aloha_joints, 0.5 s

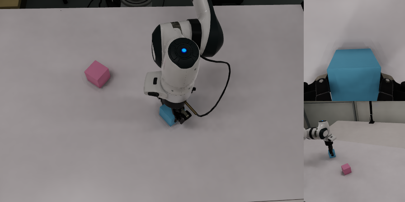R joints 17 41 -6 -75 4 117 61, 721 168 30, 0 0 -100, -77 -64 0, 60. Camera 1064 105 837, -43 0 -90, -4 100 1
[0.305, 0.724, -0.106, -1.313, 0.070, 2.051, 1.069, 0.67]

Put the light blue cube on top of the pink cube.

[0.300, 0.655, -0.109, -1.309, 0.063, 1.971, 1.054, 0.21]
